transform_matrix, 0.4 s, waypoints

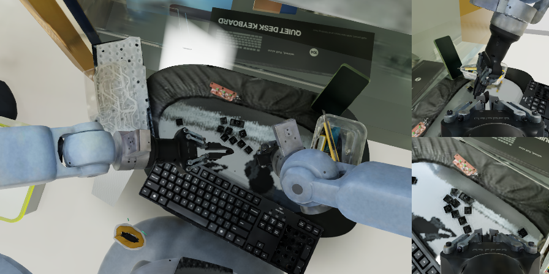R 382 -81 56, 31 19 -93, 54 -84 1, 13. L 330 5 145, 27 -84 -47, -95 -31 0, 9. Camera 179 16 1095, 18 4 -98, 24 -97 0
right matrix: 0.787 0.536 0.307 0.382 0.503 -0.844 0.186 -0.081 0.359 0.008 -0.933 0.056; gripper: 0.013
left matrix: 0.148 -0.951 0.270 0.330 -0.444 -0.308 -0.841 0.005 0.884 0.005 -0.468 0.145; gripper: 0.009

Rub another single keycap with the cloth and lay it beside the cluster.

right matrix: 0.932 0.075 0.353 0.392 0.068 -0.997 0.034 -0.110 0.355 -0.008 -0.935 0.059
left matrix: 0.148 -0.952 0.269 0.330 -0.445 -0.307 -0.841 0.005 0.883 0.004 -0.469 0.144; gripper: 0.000
